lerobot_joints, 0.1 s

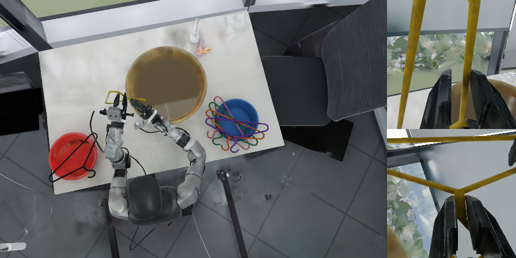R joints -70 -34 44 14 -21 -1 -13, 432 13 314, 68 62 39, -21 -34 92, 11. L joints -89 7 11 -9 -13 79 7, 429 34 412, 95 -30 7, -30 -96 -2, 18. Camera 25 -171 1478, 20 -4 -98, -20 -98 0
{"right_j1.pos": -70.1, "right_j2.pos": -34.4, "right_j3.pos": 44.5, "right_j4.pos": 13.8, "right_j5.pos": -21.3, "right_j6.pos": -0.9, "right_j7.pos": -12.7, "right_grip.pos": 12, "left_j1.pos": -88.7, "left_j2.pos": 7.0, "left_j3.pos": 10.6, "left_j4.pos": -8.8, "left_j5.pos": -13.2, "left_j6.pos": 79.1, "left_j7.pos": 7.0, "left_grip.pos": 21}

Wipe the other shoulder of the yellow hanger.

{"right_j1.pos": -70.0, "right_j2.pos": -34.2, "right_j3.pos": 44.2, "right_j4.pos": 12.8, "right_j5.pos": -21.6, "right_j6.pos": 0.6, "right_j7.pos": -13.1, "right_grip.pos": 0, "left_j1.pos": -82.1, "left_j2.pos": 7.1, "left_j3.pos": 7.0, "left_j4.pos": -10.5, "left_j5.pos": -16.0, "left_j6.pos": 76.1, "left_j7.pos": 10.0, "left_grip.pos": 20}
